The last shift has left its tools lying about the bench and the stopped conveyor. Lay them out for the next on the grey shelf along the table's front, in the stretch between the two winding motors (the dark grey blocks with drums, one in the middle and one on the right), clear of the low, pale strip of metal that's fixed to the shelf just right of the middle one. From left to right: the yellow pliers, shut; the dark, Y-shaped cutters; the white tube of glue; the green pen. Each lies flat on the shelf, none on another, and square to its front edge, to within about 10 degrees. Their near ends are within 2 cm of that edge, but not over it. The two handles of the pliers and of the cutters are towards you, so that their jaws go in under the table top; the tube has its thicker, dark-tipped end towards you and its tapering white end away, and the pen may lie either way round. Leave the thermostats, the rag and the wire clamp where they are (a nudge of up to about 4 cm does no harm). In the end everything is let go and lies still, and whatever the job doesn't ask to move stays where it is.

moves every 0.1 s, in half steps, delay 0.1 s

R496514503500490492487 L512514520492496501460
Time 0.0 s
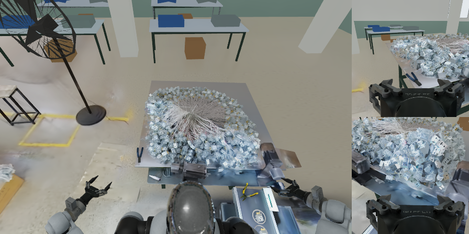C547 R655756353462559571588500548102e633728229 L395758359538529588592498461102e424773236

R491528506499480484488 L523530538484492503460
R483550507497468472491 L541538555481490506460e479480486
R479562510497458464500e528450521 L544540563479488508477e451450464
R475568509497454464500e532442529 L549542554479490506489
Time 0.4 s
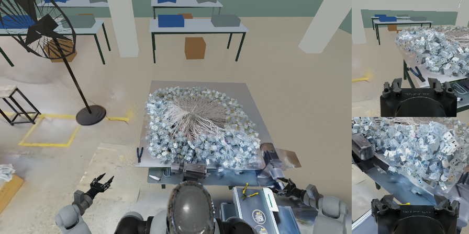C547 R653762355460565565577486562090e636725232 L399764368530539587595496469058e420769234

R477572506493452463500 L543540545481492506500
R481572506493452463500 L538546542479492506500e378364478
R479566510493450465500 L541546545476492504500e372366514
R479564506492450467500 L546550548474492505500
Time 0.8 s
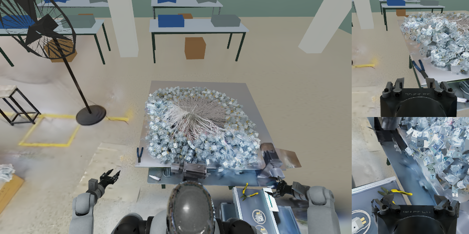C547 R650776356460578549546471584090e642717239 L405771379521551583598495478051e401748229

R479562506492448467500e528460554 L544550553474490505500
R478560504490448467500e527460556 L547554558474488505500e395420623
R476560504488448468500 L547556565473488507500
R477556506488448468500 L547558568472486505500
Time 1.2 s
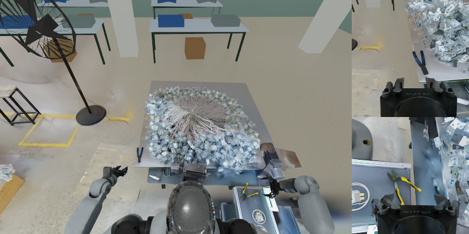C547 R647789357467589530505470595090e647710250 L414781391512566574599495489051e378727250

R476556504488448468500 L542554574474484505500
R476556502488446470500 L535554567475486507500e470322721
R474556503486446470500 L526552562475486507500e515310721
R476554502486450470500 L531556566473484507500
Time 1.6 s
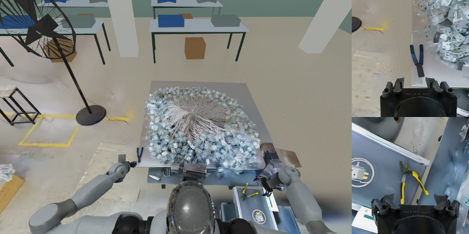C547 R644800358482598512464482591090e651707262 L425791405504579561600495500051e369703290

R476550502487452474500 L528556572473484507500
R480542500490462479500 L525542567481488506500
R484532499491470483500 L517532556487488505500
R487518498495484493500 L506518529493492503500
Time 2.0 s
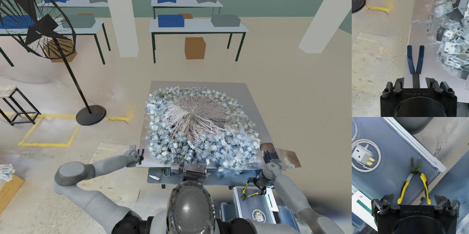C547 R641809359499600501435499576090e652705273 L432802417495589545599499512051e383683325

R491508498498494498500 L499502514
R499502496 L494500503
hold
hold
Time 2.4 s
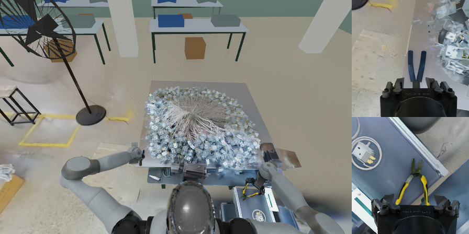C547 R640810359500600500433500574090e652705275 L432802419494589545599500513051e386682330

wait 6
L508498480500502500500
L517494460
L516496468
L510498488
hold
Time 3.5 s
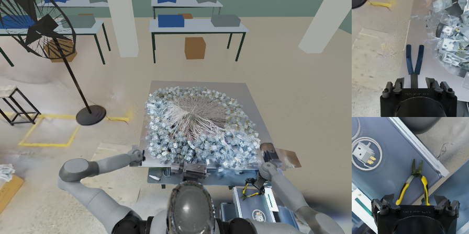C547 R640810359500600500433500574090e652705275 L434802414494589545599500512051e385682328

hold
R498504500 L500502500
R496508501 L500504500
R496510501 L500506498
R494510501 L500508498
R494510501 L500508498
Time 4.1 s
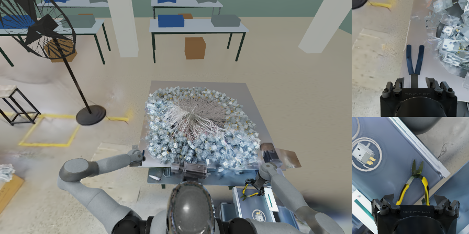C547 R640812358500600500433500574090e652705275 L434802415494589545599500512051e385682328

R494510503500502500500 L500508500
R494510503 L500506500500502498500
R494510503 L502506500
R496510501 L500508498
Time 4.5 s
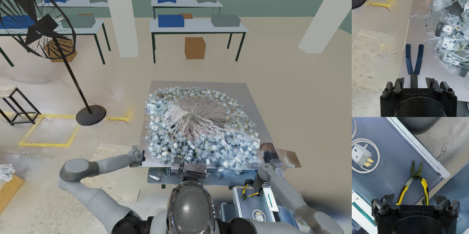C547 R639814358500600500434500575090e652705276 L434803415495589545599500512051e385683328

R496510503 L500508498
R496508503 L500506500
R498508502 L500506500
R498510502 L500506500
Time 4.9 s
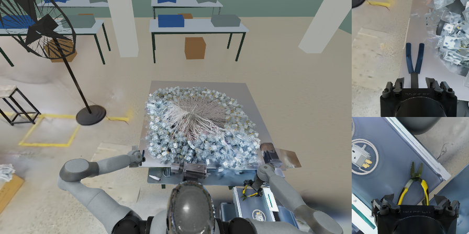C547 R638816358500600500434500575090e652705277 L434805414495589545599499511051e385683328

R501512504 L500506500
R501510504 L500506500
R501510504 L500506500
R500510502 L500508500
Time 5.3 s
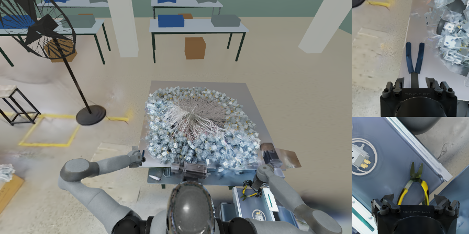C547 R638817358500600500434500575090e652705278 L434805414495589545599499511051e385683329

R500510502 L502508500
R501510504 L500506500
R501510504 L500506500
R501512504 L500506500
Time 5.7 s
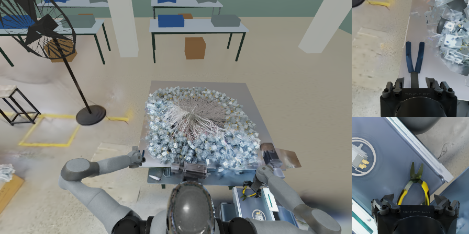C547 R638819358500600500434500575090e652705279 L434806414495589545599499511051e385684329

R501510504 L502506500
R501508504 L500506500
R501508504 L500506500
R500510502 L500506500
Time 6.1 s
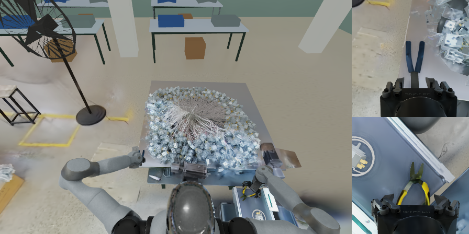C547 R638821358500600500434500575090e652705280 L434807414495589545599499511051e385684329

R500512502 L500506500
R501510504 L502506500
R501508504 L502504500
R501506504
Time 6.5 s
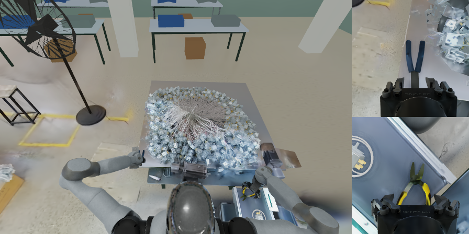C547 R638823358500600500434500575090e652705281 L434808414495589545599499512051e385684330

R501508504
R501508504
R501508504
R501508504
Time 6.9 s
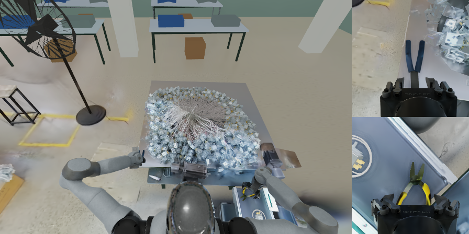C547 R638825358500600500434500575090e652705281 L434808414495589545599499511051e385684330

R501508504
R500500500
R500500500
hold
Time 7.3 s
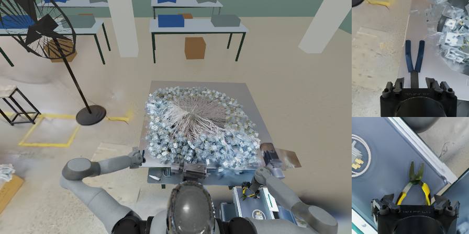C547 R638825358500600500434500575090e652705282 L434808414495589545599499511051e386684330

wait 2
R500498502 L500504500
R502496502 L500508500
R503496504 L500510500
R503494504 L498510500
R501494506 L498508500
R501490508 L498508500
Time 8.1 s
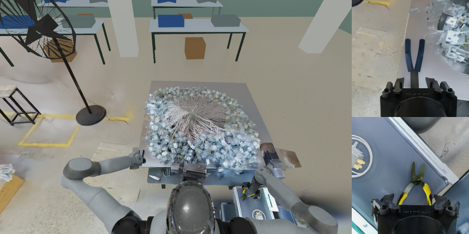C547 R638825357500600499434501575090e652705282 L434810414496589545599499511051e386685331

R503488507502498500500 L500506500
R502488510 L500504500
R501492508 L500504500
R500494508 L500506500
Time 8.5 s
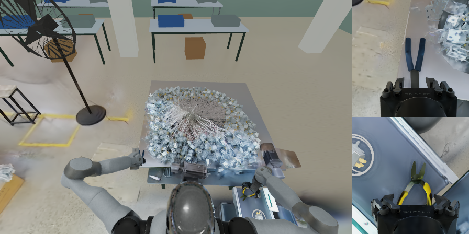C547 R639824357501600499433501574090e652705281 L434811414495589545599499511051e386686331

R499494506 L500508500
R499494506 L500508500
R500494508 L500508500
R501496506 L500508500
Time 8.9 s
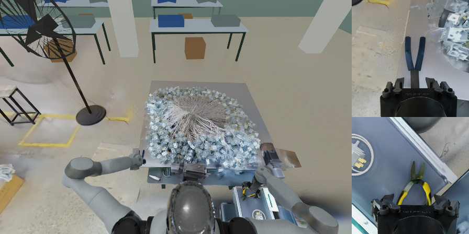C547 R639823358501600500433501574090e652705281 L434813414495589545599499511051e387686332

L500508500
L498510498
R500500500 L500500500
L500500500500500500500
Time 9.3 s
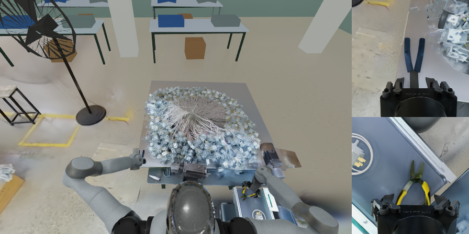C547 R639823358500600500433500574090e652705281 L434813415496589546599499511051e387686333

L500498498
hold
hold
hold
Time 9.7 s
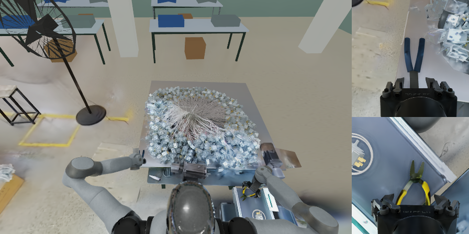C547 R639823358500600500433500574090e652705281 L434813415496589546599499511051e387686333

hold
R500500500500500500460 L500496500500500500460
R500500500500500500460 L500494500500500500460
R500500500500500500460 L500496500500500500460
R500500498500500500460 L500498500500500500479
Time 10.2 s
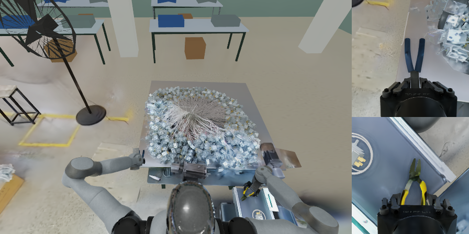C547 R639823359500600500433500574051e652705281 L434812415496589546599499511020e387686332

R500500498500500500460 L500498500500500500481
R500500500500500500460 L500498500500500500481
R500500500500500500460 L500498500500500500481
hold
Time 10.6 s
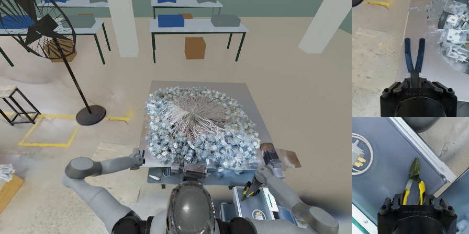C547 R639823358500600500433500574051e652705281 L434812415496589546599499511020e386686332

R504490499500512500490 L498492498504500499490
R509478496500526500490 L493486495506498497490
R518478497500548500490 L490482490507496497490
R522482498502564500490 L490476490509498496490
R524490496502568500490 L491466483515498493490
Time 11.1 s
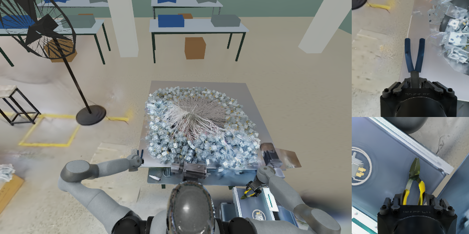C547 R640820357500600499454501589051e652705279 L432809414496587549599497513020e383687326

R523492494500568500490 L490458481519498492490
R517496493500568500490 L503448473522502490490
R515496495502568500490 L515440471526508489490
R511502494500568500490 L537440471526514487490
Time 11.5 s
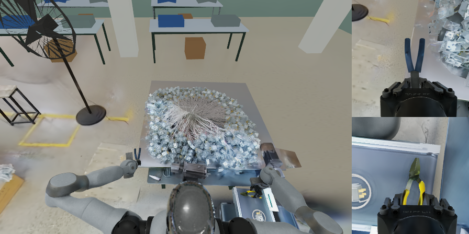C547 R644820355500600499503501600051e652705276 L430800411500579562599491511020e374691311

R509504494500568500490 L556444473522520490490
R507510493500556498490 L563450478521522492490
R504516491500546498490 L561454480519522492490
R500518492500526500490 L552466484515520493490
